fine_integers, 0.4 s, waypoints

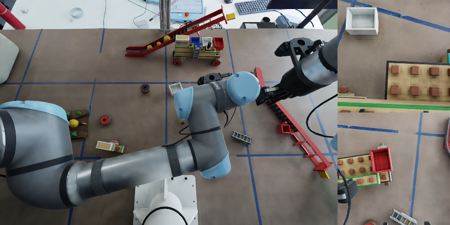R 367 -349 259, 1 0 -100, 10 -99 0, 52. L 395 -173 107, 19 4 -98, 23 -97 0, 78. Camera 184 -5 699, 32 -2 -95, -3 -100 1
36692,-34889,25941,31338,1608,108,5190,39470,-17335,10701,-30888,-3611,-2971,7756

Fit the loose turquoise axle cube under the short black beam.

36703,-34900,25945,31334,1603,105,5126,41748,-16655,10014,-30800,-3590,-3111,3704
